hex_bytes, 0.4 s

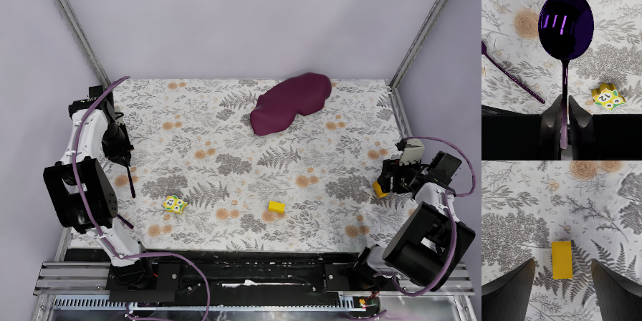R 454 883 457, -12 66 74, 99 0 16, 57. L -354 832 489, -6 99 15, 94 0 34, 5. Camera 969, -1 86 51, 100 1 0

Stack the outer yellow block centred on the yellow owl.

7977F78607F37FD808565800800800800800800FFF
